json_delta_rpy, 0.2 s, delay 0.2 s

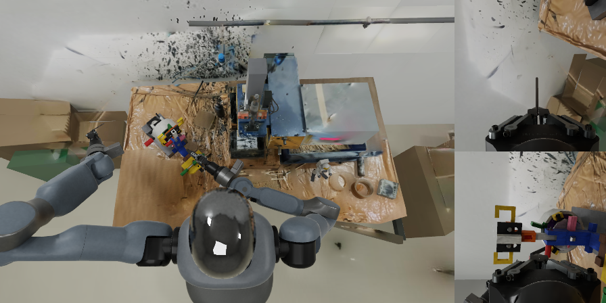R 387 164 251, 62 77 -15, -3 -16 -99, 0. L 476 574 280, 73 46 -51, -51 -13 -85, 4. Camera -16 -15 1283, 36 1 -93, -1 -100 -1

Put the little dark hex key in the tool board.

{"right": {"position": {"x": -4.0, "y": -2.0, "z": -9.4}, "rotation": {"roll": 1.8, "pitch": 1.3, "yaw": 0.6}}, "left": {"position": {"x": 0.4, "y": -3.8, "z": 8.9}, "rotation": {"roll": 2.5, "pitch": -0.5, "yaw": -1.7}, "grip": 0.00}}
